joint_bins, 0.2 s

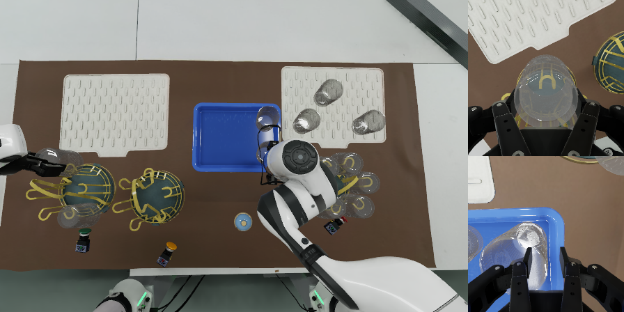R joints 17 9 11 -120 -4 132 125, 512 -136 79, 5 -1 -100, -100 6 -5, 40. L joints -4 -10 8 -117 1 108 32, 505 488 237, 0 0 -100, -42 -91 0, 68. Camera 449 -1 856, 12 -2 -99, -1 -100 2

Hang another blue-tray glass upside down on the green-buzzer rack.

128 128 128 128 128 128 128 116 128 130 128 120 128 139 128 81
